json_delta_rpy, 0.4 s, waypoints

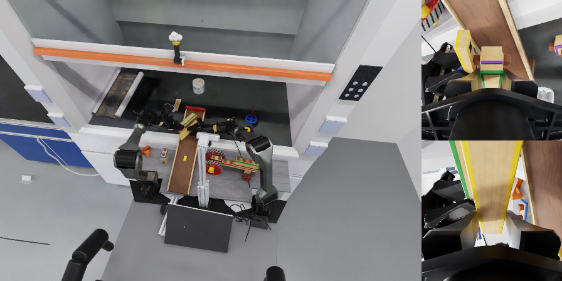R 272 134 120, -7 96 -27, -8 -28 -96, 31. L 284 196 136, 44 -54 -72, 53 80 -27, 31. Camera -461 -101 1108, 57 10 -82, 17 -98 1

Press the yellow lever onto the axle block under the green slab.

{"right": {"position": {"x": 1.9, "y": 2.9, "z": -2.3}, "rotation": {"roll": -0.1, "pitch": 0.1, "yaw": 0.0}, "grip": 0.18}, "left": {"position": {"x": -0.5, "y": -0.5, "z": -0.4}, "rotation": {"roll": 0.2, "pitch": 0.3, "yaw": 0.3}, "grip": 0.18}}
